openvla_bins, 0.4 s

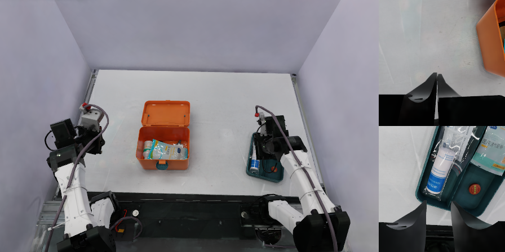R 294 113 927, 0 7 100, 100 -9 0, 27. L -333 57 876, 18 -30 94, 97 20 -12, 0. Camera 978, 0 -51 -86

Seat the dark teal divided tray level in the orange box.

146 137 133 140 141 157 82 128 128 128 128 128 128 0
